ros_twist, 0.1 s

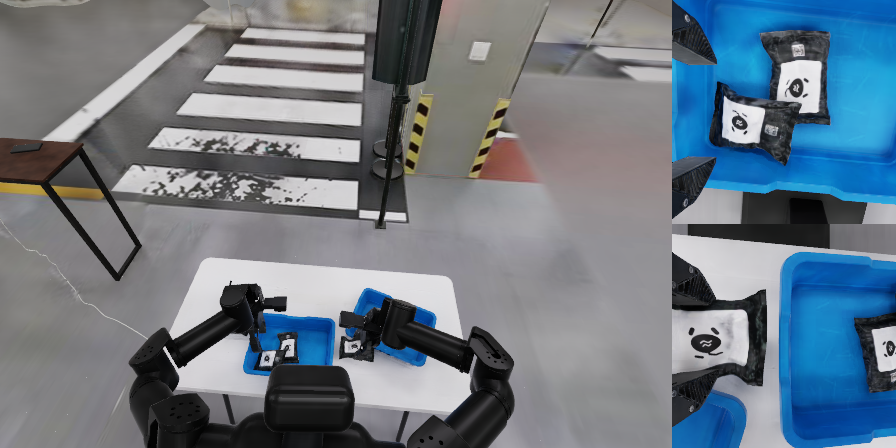R 417 -110 117, -1 31 -95, 100 2 0, 58. L 410 236 105, -25 -14 -96, -96 -10 27, 83. Camera -104 -53 1293, 69 4 -72, 8 -100 3

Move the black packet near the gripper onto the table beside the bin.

right_twist: {linear: {x: 0.005, y: -0.001, z: -0.001}, angular: {x: -0.04, y: 0.00, z: -0.01}}
right_gripper: {position: 0.018}
left_twist: {linear: {x: -0.021, y: -0.028, z: -0.003}, angular: {x: 0.02, y: 0.05, z: 0.06}}
left_gripper: {position: 0.085}
